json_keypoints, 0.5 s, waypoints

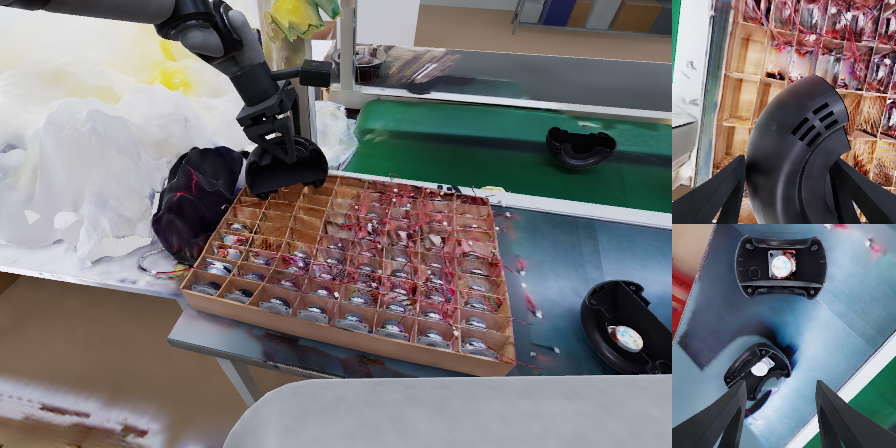R 270 -369 269, 1 0 -100, 96 29 1, 44. L 528 131 158, -7 -38 -92, -100 9 4, 52. Base. Camera 62 60 459, 70 0 -72, -1 -100 -1
{"right": {"points": [268.6, -368.8, 389.3, 239.3, -378.4, 269.1, 300.2, -360.0, 269.6]}, "left": {"points": [536.8, 177.0, 268.5, 492.4, 134.3, 159.4, 564.1, 128.0, 156.5]}, "base": [0.0, 0.0, 0.000]}

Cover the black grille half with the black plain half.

{"right": {"points": [268.6, -368.8, 389.3, 238.9, -378.6, 269.1, 300.6, -359.9, 269.6]}, "left": {"points": [458.2, 153.6, 304.2, 461.3, 89.5, 201.6, 488.1, 78.3, 214.3]}}
